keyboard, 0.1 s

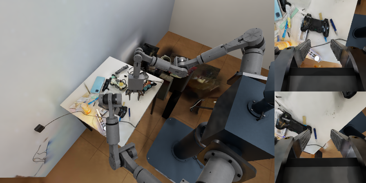R -20 886 469, -8 97 -25, 100 9 2, 53. L -143 844 348, 1 97 23, 92 8 -39, 53. Camera 989, 0 86 51, 100 0 0

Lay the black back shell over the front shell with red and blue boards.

R> a16 f1 s18 k1 e4 j1 L> a13 f2 w21 i1 e8 j1
